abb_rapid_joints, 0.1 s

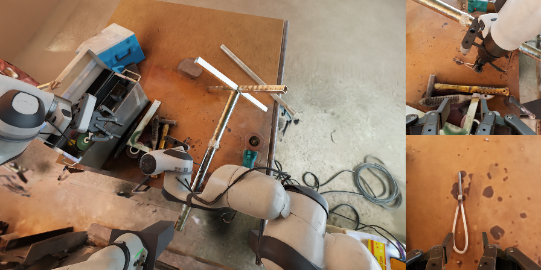R joints 40 57 25 -77 -50 124 106, 458 208 28, 31 -14 -94, -36 -93 2, 43. L joints 17 -5 2 -127 -32 108 123, 477 414 300, 1 -55 -84, -100 0 -1, 47. Camera 266 43 934, 33 5 -94, 9 -100 -3
T_ROB_R: MoveAbsJ [39.9,57.1,24.7,-76.7,-49.7,124.1,106.0], vmax, fine, tool0;
T_ROB_R: g_MoveTo 42.7;
T_ROB_L: MoveAbsJ [17.2,-5.4,2.0,-127.5,-32.2,107.6,123.0], vmax, fine, tool0;
T_ROB_L: g_MoveTo 47.1;

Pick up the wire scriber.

T_ROB_R: MoveAbsJ [40.8,60.0,24.3,-73.0,-50.1,124.6,104.9], vmax, fine, tool0;
T_ROB_R: g_MoveTo 42.1;
T_ROB_L: g_MoveTo 47.5;
